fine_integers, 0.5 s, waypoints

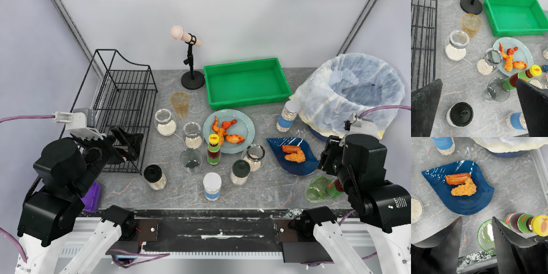R 172 -327 247, 80 -22 -55, -25 -97 1, 36. L 192 247 329, 94 -21 -26, -13 -94 31, 87. Camera -115 15 860, 50 3 -87, 1 -100 -3
17210,-32686,24718,26392,-3292,14113,3582,19156,24730,32926,22554,1172,16691,8733

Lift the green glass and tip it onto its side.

13940,-32525,14090,29386,-2229,7321,3619,19159,24729,32934,22551,1172,16694,8733
